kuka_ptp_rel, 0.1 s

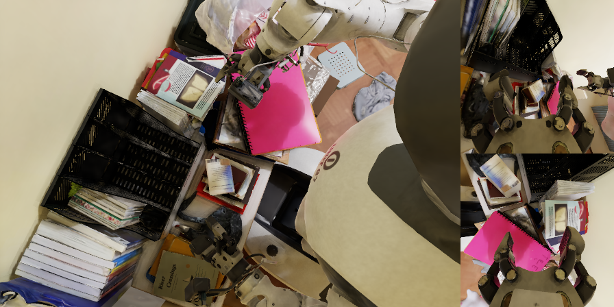R joints -60 -44 64 -125 -33 -42 74, 365 -104 268, 25 58 -77, 96 -7 26, 97. L joints 147 -99 -100 -132 37 -30 -13, 253 226 234, 96 -24 -17, -3 -65 76, 88. Camera 229 135 987, 8 -14 -99, -85 -52 0

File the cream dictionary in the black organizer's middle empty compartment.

R: PTP_REL {A1 3.17, A2 0.75, A3 -3.93, A4 0.65, A5 0.11, A6 0.81, A7 -0.95}
R: GRIP(96.0)
L: PTP_REL {A1 0.55, A2 1.03, A3 0.65, A4 0.39, A5 -0.53, A6 0.42, A7 0.91}
L: GRIP(87.7)
